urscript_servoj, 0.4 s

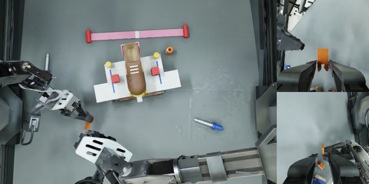R joints 13 33 -13 -34 45 -27, -53 129 96, 27 53 -80, 40 69 60, 18. L joints 32 5 60 -86 55 -144, -10 154 55, -60 -60 -54, 7 63 -77, 20. Camera 24 -4 714, 7 0 -100, 0 -100 -1
servoj([0.2268, 0.5691, -0.2220, -0.5994, 0.7879, -0.4694]) # right
rq_move(181) # right
servoj([0.5636, 0.0880, 1.0477, -1.4967, 0.9539, -2.5200]) # left
rq_move(173) # left

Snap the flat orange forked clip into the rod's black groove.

servoj([0.2310, 0.5699, -0.2215, -0.5984, 0.7852, -0.4752]) # right
rq_move(184) # right
servoj([0.5630, 0.1011, 1.0608, -1.5120, 0.9509, -2.5298]) # left
rq_move(255) # left
